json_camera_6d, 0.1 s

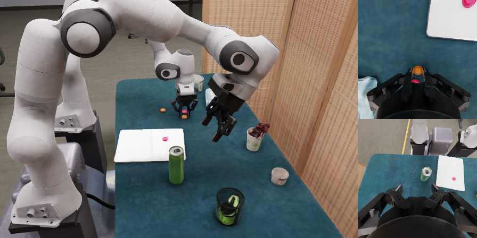R 100 41 952, -49 78 39, -26 -55 79, 85. L 27 -23 1461, 0 83 56, -99 8 -11, 27. Camera 831, 0 -82 -57
{"right": {"position": [0.100, 0.041, 0.952], "rotation": [-0.833, -0.285, -0.474, -0.260, -0.555, 0.790], "gripper": 0.085}, "left": {"position": [0.027, -0.023, 1.461], "rotation": [0.135, 0.559, -0.818, -0.991, 0.078, -0.110], "gripper": 0.027}}

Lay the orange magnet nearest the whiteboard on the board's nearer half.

{"right": {"position": [0.100, 0.041, 0.952], "rotation": [-0.833, -0.285, -0.474, -0.261, -0.554, 0.790], "gripper": 0.085}, "left": {"position": [0.025, -0.024, 1.461], "rotation": [0.135, 0.560, -0.817, -0.991, 0.072, -0.114], "gripper": 0.000}}
